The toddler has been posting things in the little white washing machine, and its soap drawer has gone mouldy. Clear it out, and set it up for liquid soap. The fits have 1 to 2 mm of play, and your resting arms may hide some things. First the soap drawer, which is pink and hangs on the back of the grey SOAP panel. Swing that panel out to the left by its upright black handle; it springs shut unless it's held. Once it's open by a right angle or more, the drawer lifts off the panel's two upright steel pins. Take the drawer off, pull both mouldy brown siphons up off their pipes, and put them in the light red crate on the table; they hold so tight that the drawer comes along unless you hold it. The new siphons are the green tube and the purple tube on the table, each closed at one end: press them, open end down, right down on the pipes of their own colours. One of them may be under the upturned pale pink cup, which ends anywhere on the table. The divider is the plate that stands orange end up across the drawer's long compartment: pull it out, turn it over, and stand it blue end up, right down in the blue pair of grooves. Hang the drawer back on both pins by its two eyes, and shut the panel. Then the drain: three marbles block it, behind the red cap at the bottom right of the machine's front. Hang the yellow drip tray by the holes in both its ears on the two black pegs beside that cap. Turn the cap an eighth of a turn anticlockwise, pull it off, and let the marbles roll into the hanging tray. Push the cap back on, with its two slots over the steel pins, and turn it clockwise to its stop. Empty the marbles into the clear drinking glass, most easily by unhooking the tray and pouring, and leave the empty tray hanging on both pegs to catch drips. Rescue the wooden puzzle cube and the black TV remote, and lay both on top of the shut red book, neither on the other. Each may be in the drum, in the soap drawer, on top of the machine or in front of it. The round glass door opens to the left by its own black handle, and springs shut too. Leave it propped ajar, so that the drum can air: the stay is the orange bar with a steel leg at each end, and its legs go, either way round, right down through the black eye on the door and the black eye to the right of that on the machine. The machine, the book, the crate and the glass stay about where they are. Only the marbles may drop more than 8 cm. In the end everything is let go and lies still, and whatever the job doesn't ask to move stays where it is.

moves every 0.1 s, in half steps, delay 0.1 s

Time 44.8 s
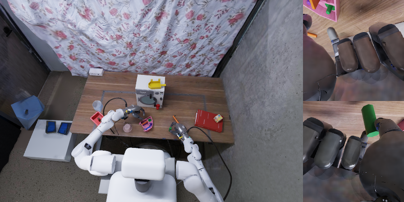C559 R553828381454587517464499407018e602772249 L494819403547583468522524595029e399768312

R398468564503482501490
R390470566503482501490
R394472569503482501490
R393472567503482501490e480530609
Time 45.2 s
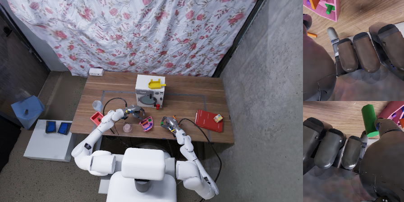C559 R534824392452587511474498403018e600780265 L494819403547583468522524595029e399768312

R396472568503482501490
R405478561503484501490
R416488555503486501490
R451512535502492499490
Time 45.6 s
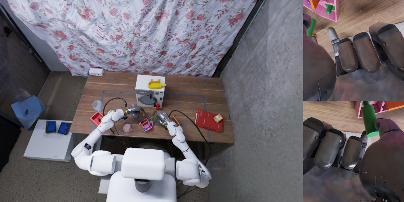C559 R514821403451587506486498401018e595785283 L494819403547583468522524595029e399768312

R478530518
R497524506
R499508503
R500494504
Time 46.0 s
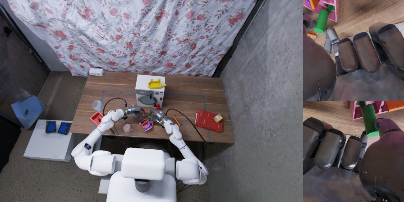C559 R510826406451587504488498401018e592786288 L494819403547583468522524595029e399768312

R500494504
R500494504
R502494504
R502494504
R501496502
R501496502
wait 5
R499504503506500499490
R498510505512500498490
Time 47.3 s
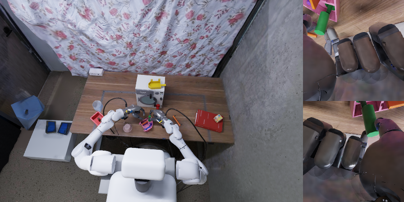C559 R510825406451587505488499401018e592786289 L494819403547583468522524595029e399768312

R499516498506500499490
R500516491
R500512496
R498512496
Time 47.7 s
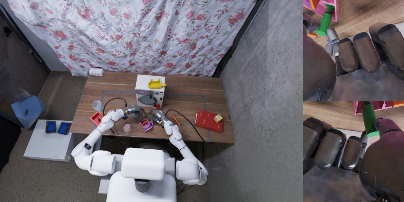C559 R510825408452587510488505401018e591786288 L494819403547583468522524595029e399768312

R500516496
R498516496
R498516496
R497516495
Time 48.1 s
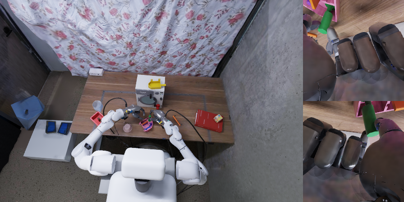C559 R510827408452587511488505401018e591786288 L494819403547583468522524595029e399768312

R497514495
R499512494
R499512494
R499512494
R499512494
R499512494
R499510494
R499510494
R499510494
R499510494
R500510496
R500510496
R499510494
R499510494
R500510496
R500510496
R499504494
R499498494
R499492494
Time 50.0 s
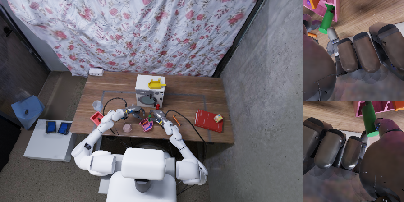C559 R510827408451587511488506401018e591786288 L494819403547583468522524595029e399768312

R498486496
R500486500
R500486504
R502490504
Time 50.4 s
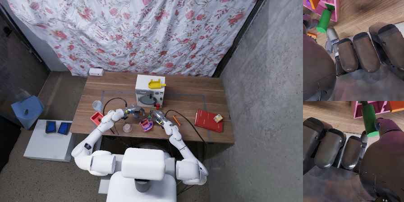C559 R509827407452587509488504401018e591786287 L494819403547583468522524595029e399768312

R502490504
R502490504
R502492504
R502494504
R501496502
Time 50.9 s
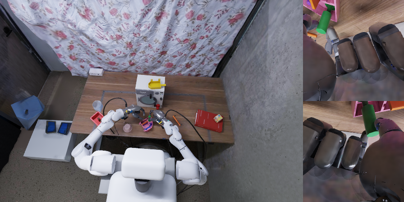C559 R509826407452587510488504401018e591786287 L494819403547583468522524595029e399768312

hold
hold
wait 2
R502502499504500503490
R502504499507500505490
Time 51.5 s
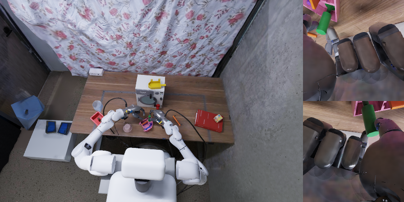C559 R509825407451587511488505401018e592786287 L494819403547583468522524595029e399768312

R503508496
R503506496
R500504500
R500506500
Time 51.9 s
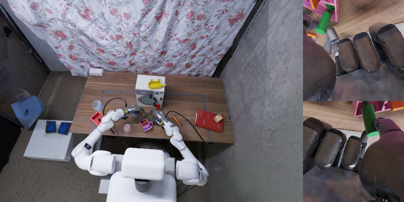C559 R510826407450586512488507401018e592786286 L494819403547583468522524595029e399768312

R500510500
R497510499
R497510499
R497512499
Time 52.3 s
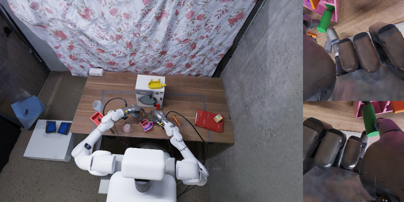C559 R510827407450586513488507401018e592786286 L494819403547583468522524595029e399768312

R498508501
R496502500
R496498500
R496498500
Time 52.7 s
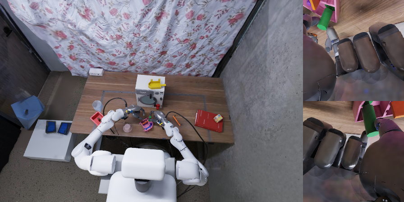C559 R511829407450586512488507401018e592786286 L494819403547583468522524595029e399768312

R496498500
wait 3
R500508500
R500518500
R499524498
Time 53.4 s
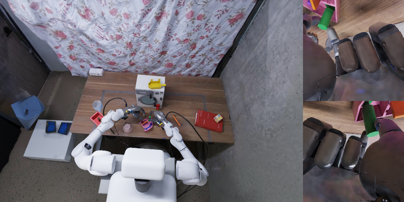C559 R510830407450585513488508401018e591786286 L494819403547583468522524595029e399768312

R499522498
R501522497
R502520499
R502512499
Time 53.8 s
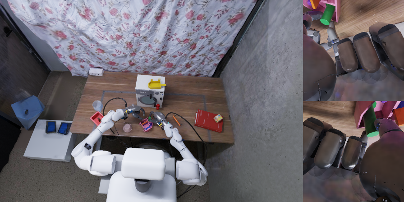C559 R510833407449585513488508401018e591786286 L494819403547583468522524595029e399768312

R502506499
R504506498
R504506498
R504506498
R502504499
hold
R502504499
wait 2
R502502499500500500514
R502500499500500500505
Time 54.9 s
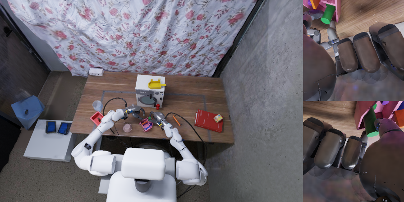C559 R510833407449585513488508401018e591786286 L494819403547583468522524595029e399768312

R502500499500500500513
R498494501500500500510
R506464499500500500505 L498504488509478513500
R512434498 L493510474518456527500
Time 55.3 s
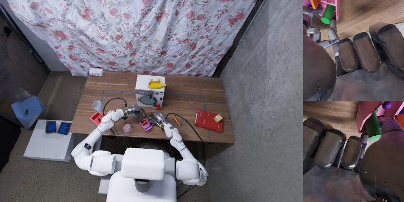C559 R510834406450586512488506401028e591786286 L493819404546584472517523596029e399769311

R527412495499504516500 L502508447519452528500
R536408490495508530500 L504508444518452527500
R551426485489514544500 L512508446519452524500
R556438482487518557500 L519512445517452525500
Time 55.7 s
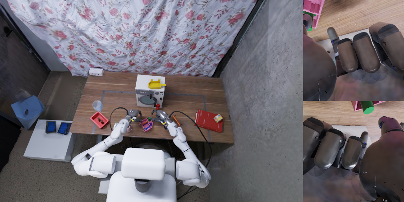C559 R515818404437577510484500401028e594785280 L489821399530595501476506597029e402775299

R562450481484520560500 L544514446514460522495
R562452481482520561500 L566510454515464519495
R562452481482520561500 L601510461513470516500e689566465
R561452479482520561500 L628510465510474515500e720548433
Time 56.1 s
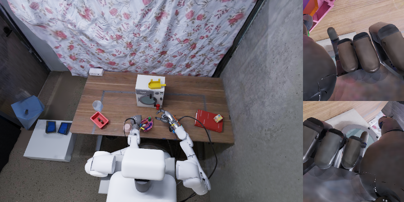C559 R524807401413549512477482404028e592785270 L492823393514598516452492587027e419785298

R559452478482520561496 L588514470502484508500e650522437
R559450478484520560500e470498446 L531516482496496502500
R556448478484518560500e468496447 L491506500
R556450478482518561500 Le516498467
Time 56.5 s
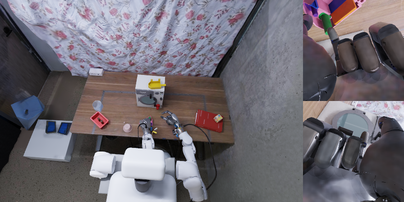C559 R536795396402502522479457412027e585786258 L508824388506597522443485581027e447791288

R533470485489512535500 Le516498467
R511492494497504508500 L499504494
R503494501
R503494501
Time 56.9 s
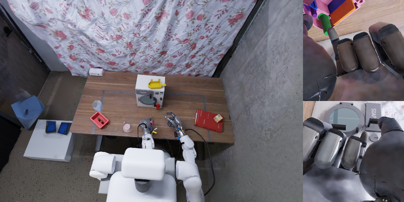C559 R541791394406484529484447417027e580785252 L508824388506597522443485581027e448791285

R503494501
R503494501
R501496502
hold
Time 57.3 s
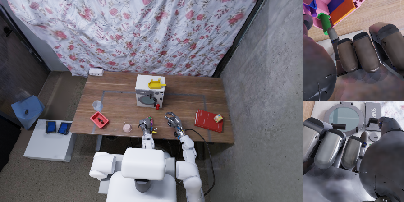C559 R541791394406484529484447417027e580785252 L508824388505597522443485581027e448791285

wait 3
L473508517
L445518533
L442526537e468500494
L458528531500500500500e486498482
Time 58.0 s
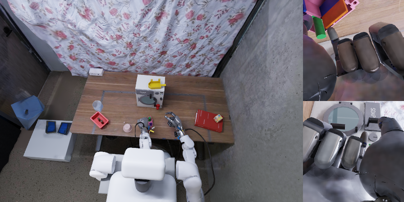C559 R541791394406484529484447417027e580785252 L502826392506597522443485581027e444791286

L477538512
L489536508
L497524504498498501486
L498510501498498501486e514500484
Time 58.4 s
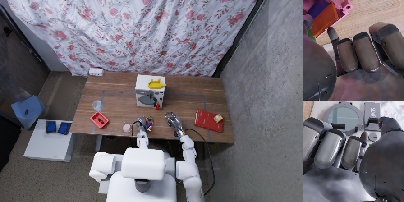C559 R541791394406484529484447417027e580785252 L499833395506597522443486581022e443791284

L499500503500500500494e515500481
L497504499
L497504499
hold
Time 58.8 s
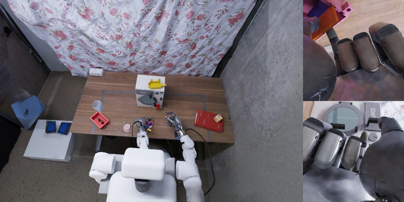C559 R541791394406484529484447417027e580785252 L499833395506598521443486581010e445791282

L501500502
L501502502
L503502501500500500492e511500490
L503500501500500500492e512500489
hold
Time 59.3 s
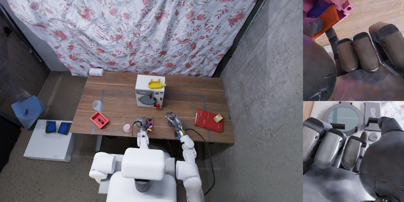C559 R541791394406484529484447417027e580785252 L499833396506597522443486581003e446791281

hold
L501492502
L501484502
L501478502
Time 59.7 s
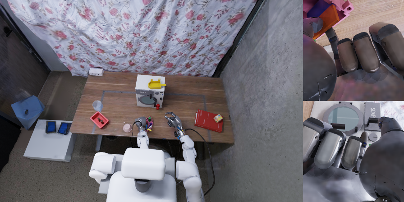C559 R541791394406484529484447417027e580785252 L499833396506598521443486581003e446791281

L501474502
L501474502
L501476502
L501476502
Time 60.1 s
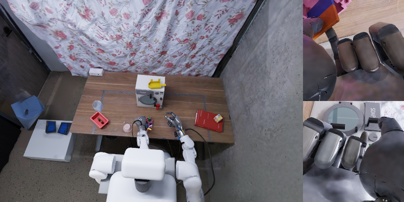C559 R541791394406484529484447417027e580785252 L499828395506598521443486581003e446791281

L502476504
L502484504
L501492502
hold
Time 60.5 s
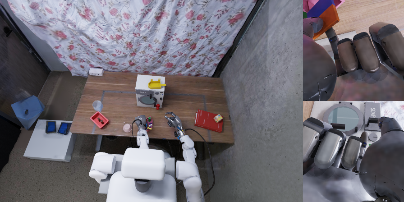C559 R541791394406484529484447417027e580785252 L499825396506598521443486581003e446791281

hold
hold
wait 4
L504470503501500484500
L505438506501502468500
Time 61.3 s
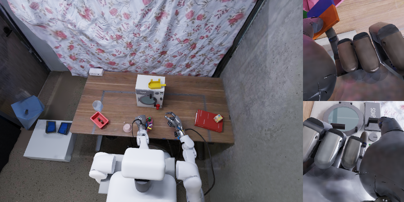C559 R541791394406484529484447417027e580785252 L499824396508597521443487581003e446791281

L500432513502502452500
L498444514503502440500
L496452513502502438500
L493454513502502438500
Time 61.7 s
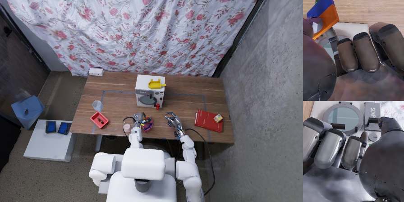C559 R541791394406484529484447417027e580785252 L502812398544587520444509583003e439790277

L490454514502500438500
L487458514499498437500
L488460515499498437500
L486462516499498437500
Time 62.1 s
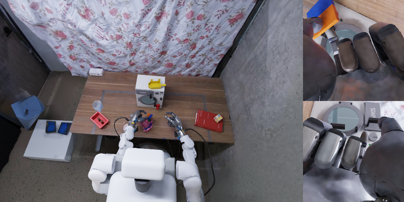C559 R541791394406484529484447417027e580785252 L504802400580557519457532584003e439788268

R465498502 L489466517499500437500
R429498503 L490466516499500437500
R408494501 L495466516499500437500
R406494502 L498466514499502437500e531502511
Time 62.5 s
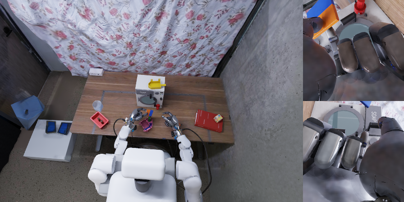C559 R533791394406484529483447417027e577786252 L504792402597514517478548585003e446788265

R443496503 L498484510499500464500e510502511
R478496500 L497500506498500492500
hold
hold
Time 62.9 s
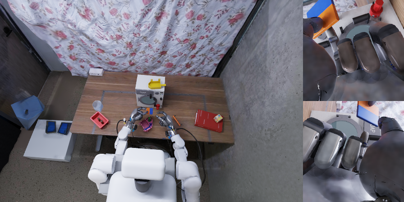C559 R524790395406483528484447417027e573787253 L504789404598494517489552585003e449788266

hold
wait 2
R480512517500498500500
R461526534501496502500
R451518532
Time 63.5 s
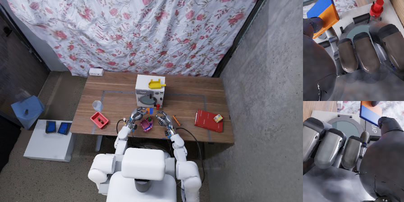C559 R523791396405484528484447417027e573788254 L504789404598494517489552585003e449788266

R452504525
R461494516
R469494509
R483498502
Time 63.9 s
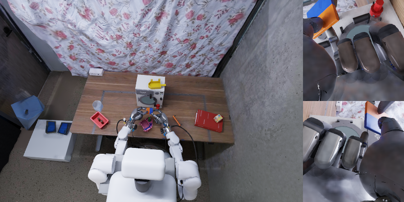C559 R514793401405483527485448416027e569790261 L504789404598494517489552585003e449788266

R493500499
R498502501500498500475
R498502501500498500475
hold
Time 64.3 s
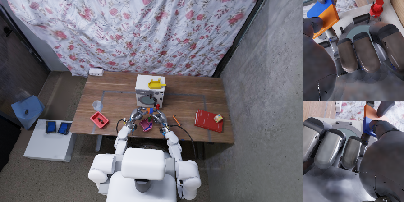C559 R512793402405483527486448416004e568790262 L504789404598494517489552584003e449788266

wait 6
L500500500500500500524
L500500500502500499524
L500500500502500499514
L500504500
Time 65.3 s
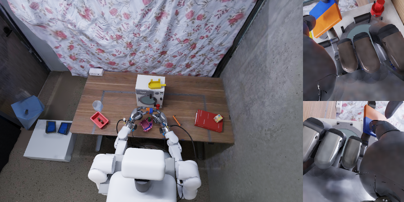C559 R512793402405483526486448416003e569791262 L504788404598493517489552585020e449788266

hold
hold
hold
L470502495
L441504490
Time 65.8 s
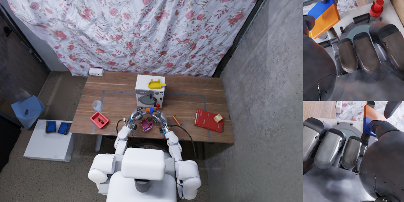C559 R512793402405483526486448416003e569791262 L503789404598493516490552585021e448788265

L438514458499498507500
L453518427501498511500
R498512492513488477500 L480532402500500518506
R494524485525474458500 L496548394500502525506
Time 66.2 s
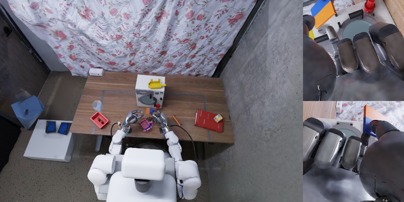C559 R512794401404485524486450415003e570790263 L494791394599498517487550585023e443784256

R497530486528470449500 L510564398501504536506
R498530488530470448500 L516576406502504546500
R495528487530468448500 L520580408503504548500e462452436
R494528488530468448500 L521578410503504548500e465450442
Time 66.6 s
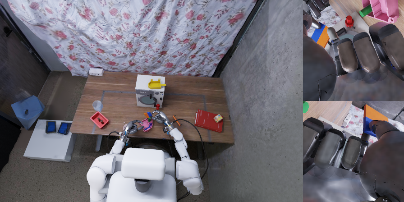C559 R511800397402518503492472404003e584789271 L495804375595526516474543587029e438776241

R494526488530468448500 L515548442500504530500
R493526486530468448500 L510512477499502507500
R491526487530468448500
R491524487530468448500
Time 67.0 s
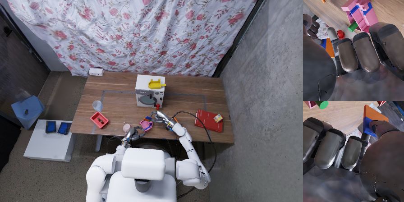C559 R509807394417554489508493401003e595785281 L497812366590541514469538587029e434771235

R490522485530468450500
R487520484530466450500
R486520482530466450500
R486518482530468450500
